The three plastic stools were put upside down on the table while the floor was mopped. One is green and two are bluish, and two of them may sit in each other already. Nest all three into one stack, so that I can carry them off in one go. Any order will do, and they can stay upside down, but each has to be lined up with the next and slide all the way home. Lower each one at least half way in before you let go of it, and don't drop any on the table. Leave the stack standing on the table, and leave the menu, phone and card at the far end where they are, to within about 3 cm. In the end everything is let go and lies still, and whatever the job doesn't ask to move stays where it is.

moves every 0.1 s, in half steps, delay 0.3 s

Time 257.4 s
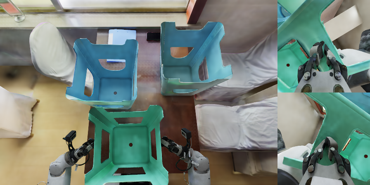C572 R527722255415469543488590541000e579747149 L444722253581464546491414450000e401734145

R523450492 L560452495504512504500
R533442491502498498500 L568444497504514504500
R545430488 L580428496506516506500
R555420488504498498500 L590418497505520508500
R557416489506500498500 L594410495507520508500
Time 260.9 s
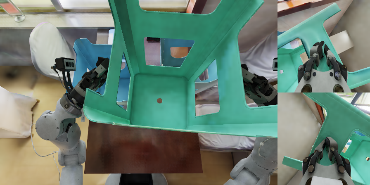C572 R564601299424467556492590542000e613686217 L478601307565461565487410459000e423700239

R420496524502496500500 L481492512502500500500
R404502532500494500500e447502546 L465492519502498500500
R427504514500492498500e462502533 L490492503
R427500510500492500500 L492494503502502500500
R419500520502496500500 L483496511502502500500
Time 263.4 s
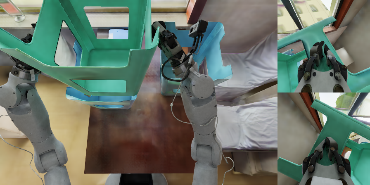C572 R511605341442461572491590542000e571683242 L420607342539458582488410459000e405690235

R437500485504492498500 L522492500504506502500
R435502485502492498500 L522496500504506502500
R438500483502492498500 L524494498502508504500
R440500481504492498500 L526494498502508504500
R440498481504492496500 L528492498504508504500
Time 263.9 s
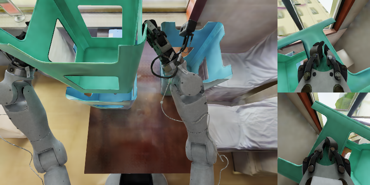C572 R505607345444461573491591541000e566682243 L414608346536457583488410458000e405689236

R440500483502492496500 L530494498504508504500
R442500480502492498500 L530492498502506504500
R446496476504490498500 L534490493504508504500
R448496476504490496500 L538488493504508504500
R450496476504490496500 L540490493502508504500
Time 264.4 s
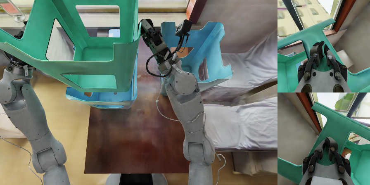C572 R502609347446461575491591541000e564682243 L411610348536457583488410459000e404688236

R452494474504490496500 L539490491502508504500
R452494474504488496500 L539488491504508504500
R452494474504488496500 L539488491504508504500
R452494474502490496500 L539488491504510504500
R452494472502490498500 L542490493502510504500
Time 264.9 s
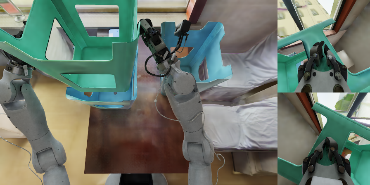C572 R501609347446461575491591541000e563682243 L410610348535457583488410459000e404688236

R452494472504490498500 L541490491502508504500
R452494472504490498500 L541488491504508504500
R452494474504488496500 L541488491504508504500
R452494474504488496500 L540490493504510504500
R452494474504490496500 L542490493502510504500
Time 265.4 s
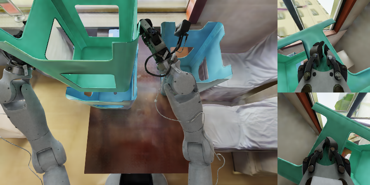C572 R501609347446461575491591541000e563682243 L410610348535457583488410459000e404688236

R452494472504490498500 L541490491502510504500
R452492472504490498500 L541488491504508504500
R452494474504490496500 L541486489504508504500
R452494474504490496500 L541488491504508504500
R452494474504490496500 L541490491504510504500
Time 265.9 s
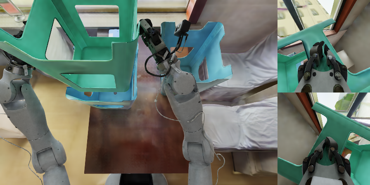C572 R501609347446461575491591541000e563682243 L410610348535458583488410459000e404688236

R452494474502490496500 L541490491504510504500
R452494474502488498500 L542490493502510504500
R452492472504488498500 L542490493502510504500
R452492472504490498500 L541490491504510504500
R454494474504490496500 L541490491504508504500
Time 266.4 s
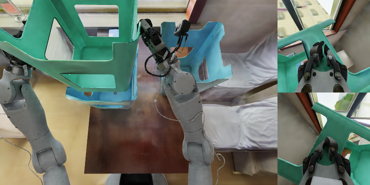C572 R501609347446461575491591541000e563682243 L410610348535457583488410459000e404688236

R452494474504490496500 L541490491504508504500
R452494474504490496500 L541490491502510504500
R452494474504488496500 L541490491502510504500
R452494474504488496500 L541488491504510504500
R452494474502490498500 L541488491504510504500
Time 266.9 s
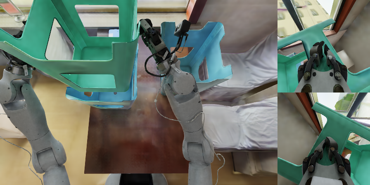C572 R501609347446461575491591541000e563682243 L410610348535457583488410459000e404688236

R452494474502490498500 L541488491504510504500
R452494472504490498500 L541486491504508504500
R452494472504490496500 L541486489504508504500
R452494472504488496500 L541486489504510504500
R454494474504488496500 L541488491504510504500
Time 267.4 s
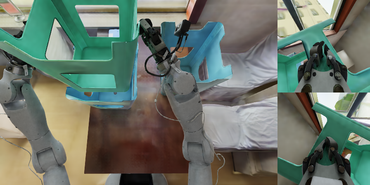C572 R501609347446461575491591541000e563682243 L410610348535457583488410459000e404688236

R454494474504490496500 L541490491504510504500
R454494474504490498500 L543488491504510504500
R454494474502490498500 L543488491502510504500
R454494474502490496500 L543488491502510504500
R454492474504490496500 L543486489504510504500
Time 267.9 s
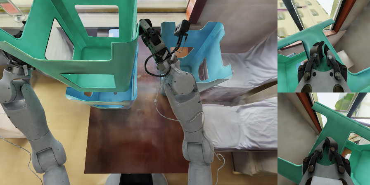C572 R501609347446461574491591541000e563682243 L410610348535457583488410459000e404688236

R454492472504490498500 L541486489504510504500
R454494474504490498500 L541486489504510504500
R454494474504490496500 L543486489504510504500
R454494474504488496500 L543486489504510504500
R454494474504488496500 L541486489504510504500
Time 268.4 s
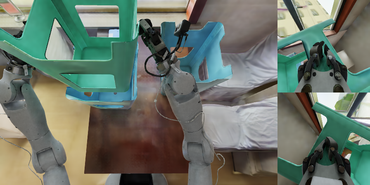C572 R501609347446461575491591541000e563682243 L410610348535458584488410459000e404688236

R454494474504490498500 L541486489504510504500
R454494474504490498500 L543486489504510504500
R454494474504490496500 L541486489504510504500
R454492474502490496500 L541486489504510504500
R454492474502490496500 L541486489504510504500
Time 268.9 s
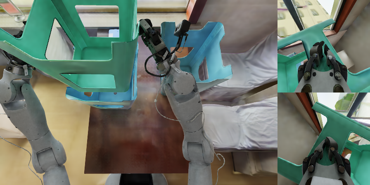C572 R501609347446461574491591541000e563682243 L410610348535458584488410459000e404688236

R454492472504490498500 L541486489504510504500
R454494474504490498500 L541486489504510504500
R454494474504488498500 L541486489504510504500
R454494474504488496500 L541486489504510504500
R454494474504490496500 L541486489504510504500
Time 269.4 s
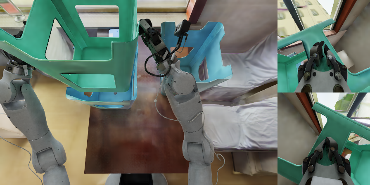C572 R501609347446461575491591541000e563682243 L410610348535458584488410459000e404688236

R454494474504490498500 L541486489504510504500
R454494474504490498500 L541486489504510504500
R454506474500490498500 L541498491502512506500
R452518474496490498500 L542512493500514506500
R452540476492492497500 L542534497494518506500
R454554476490492497500 L544552499490522507500
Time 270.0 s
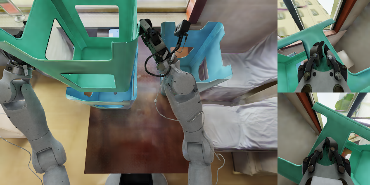C572 R501609347446461575491591541000e563683243 L410610348535458583488409459000e404688235

R452562474493494492500 L542562499489520507500
R454564474497498486500 L542568499487518507500
R454550476499498486500 L542550499490516505500
R454550476501498482500 L542546497492516503500
R454556474504500474500 L540554495490516503500
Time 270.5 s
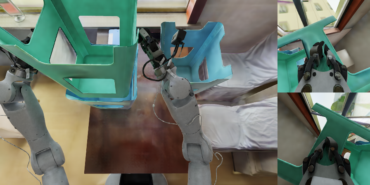C572 R501622347449468580494594534000e565690243 L410623349543466584488406469000e402691234

R454546474504498478500 L538548497490512503500
R456546475502498476500e498522496 L540544495492512503500
R456554475504500472500e500522496 L540552495490514503500
R454540474503496482500 L538544495490512503500
R456542475502496478500 L538544495492512503500e512520499
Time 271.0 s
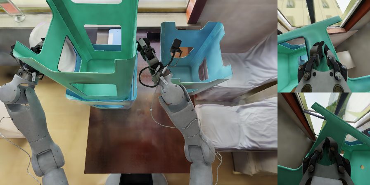C572 R501636348451478585514594533000e569696241 L410638351546476585487403480000e400695231

R456550475504496472500 L538552493490512501500e512524499
R456542475502494478500 L536540493492512499500
R456544475502494478500 L536536493494510500500
R454550476502494472500 L534546493494510500500
R452542476500492478500 L532540494496510500500
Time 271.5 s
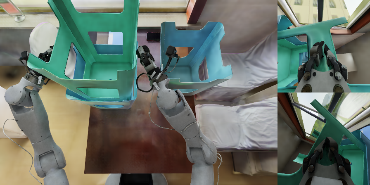C572 R500649348454487588535588531000e572699240 L410654352548487587488401492000e400700230

R452540474502490478500 L529540492498510498500
R454546474504492472500 L531548492498510498500
R456538475500492478500e496508498 L531536492498510498500
R458536475502490478500e496508498 L531532492502510500500
R458546475502490474500 L531542492504510500500
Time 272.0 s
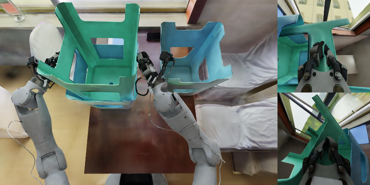C572 R500662348456497590555578529000e576699239 L410668352549494587488401499000e399705227

R458540475500490480500 L529536492502510498500
R460532475503490482500 L527534492504508498500
R464534477504490476500 L527538492506508498500
R466546479502490478500 L527550492502508498500
R468544480503490482500 L527544492502510498500e520522496
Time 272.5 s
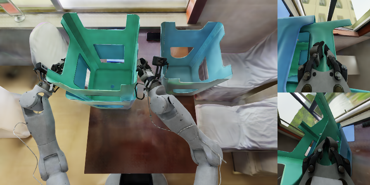C572 R499675347457508590570565528000e578700238 L410681352550496587489401501000e399710224

R466540481503490490500 L526530494504508498500e520518500
R468534480502492496500 L526524496504506496500
R468524480502492498500 L526512494504508498500
R466514481502490500500 L526506494504508498500
R475502482502490500500 L518494497506506498500
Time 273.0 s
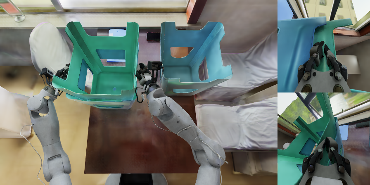C572 R498687346457513590579553530000e581700237 L410695351550496586489401502000e401715222

R484496481500492500500 L510488497504506498500
R489492483500494502500e502512496 L506484498504506498500
R493490489e500512496 L502484498504504500500
R493492492 L500484500
R493492492 L500486500
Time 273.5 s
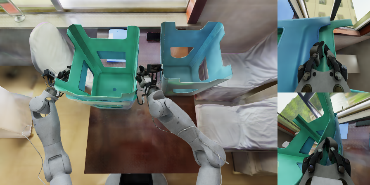C572 R498690345456514589579552531000e582702236 L410698351552495585488401502000e402716222

R502494496 L496490500
R506498498 L492496501
R508500497 L492494501
R508500497 L492496503
R510498497 L488496503
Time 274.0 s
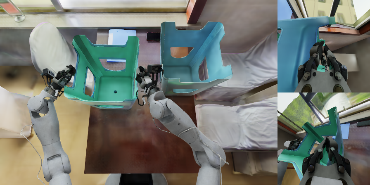C572 R498689343454513588578553533000e583703236 L410697350553494584488401501000e401715222

R512498499 L486494501
R512500499 L486494501
R506500498 L492496501
L496496500
L498496502
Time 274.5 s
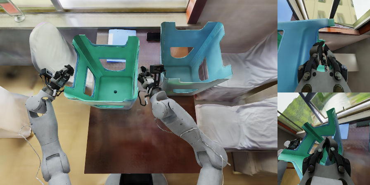C572 R501689343454513588578553533000e584703235 L407697351553494584488401501000e400713223

L498496502
L500496500
hold
hold
hold
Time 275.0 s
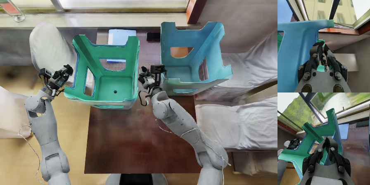C572 R501689343454513588578553533000e585704234 L407696351553494584488401500000e400713223

hold
R514504479502500498500 L484500477502494500500
R527506458 L470498456502490500500
R538508449502504498514 L463500441502486498500
R542508445502506496506 L465500435502484498500
R540510443504504496500 L467502432502486500500
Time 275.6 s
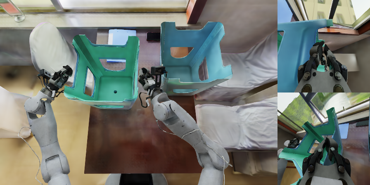C572 R502690340454513588578552534000e587704233 L405696348551493586488401499000e399716220

R542514449504506496500 L471502432502486500500
R546520450504508494505 L474502430502486500500
R544520450503508492505 L480504429502488498500
R549524456505508492508 L486506429502490498500
R551526460505510492507e536518453 L490508427502492500500
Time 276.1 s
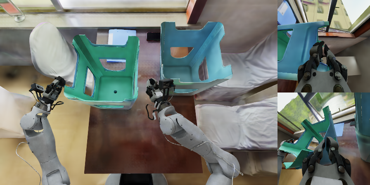C572 R513692326458512590582549531003e599708224 L397696332540492591488401496000e397729203

R553532462505512490505e532518451 L492508426500492500500e527536440
R552536468505510492511 L498510428500492498500e534536441
R556540474503510492510 L506508427502494498500
R556540478503510490506 L510512429500494498500
R557540484505508490514 L523510436
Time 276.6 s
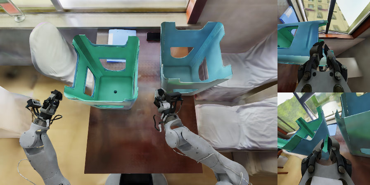C572 R525698316467511594587541526013e609710213 L395697314532490594488401494000e400738187

R559544489503508492513 L538512441500502500500
R558546491501510492508 L542512445
R556542496503508492515 L551510458500506500500
R556542498503506492514 L562510469502508500500
R560548499501508492508e513502463 L566510475502510500500e532510477
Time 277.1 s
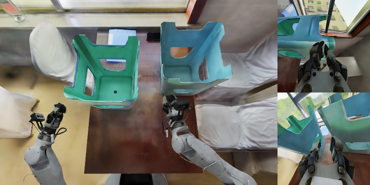C572 R539708311476509597592534520033e616710201 L402700297531490595488401493000e408744172

R558548501504508494515e509506467 L571512480500512500500
R558548503504508496515 L573510486500514500500
R558548503502508494509 L575510488500514500500
R558544503501508492516 L573510490500512500500
R558544503501506492514 L575508490502514500500
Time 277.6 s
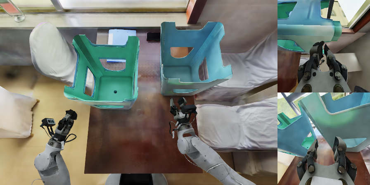C572 R553718311482507598595528515055e620709193 L417702291538489592488401493000e415746165

R558546503502506494508 L574508492502514500500
R558546503504508494515 L574510492500514500500
R556548504502506494514 L576510492500512500500
R557548506502506494509 L574508494502512500500e526506502
R559544507504508494515 L576508494502512500500e526506504
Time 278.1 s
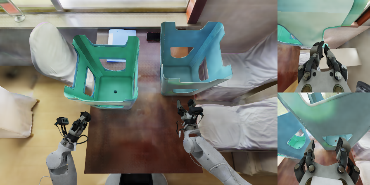C572 R567728312489505599597523510076e622708188 L436705288549489587488401494000e418747163

R557546508502506494514 L576506496502512500500
R553546510502506494508 L574506496500512500500
R551544516502506494512e490524499 L572508498500510500500
R550546520502504496511 L574508500502510500500
R552544522502506498507 L574508502502510498500
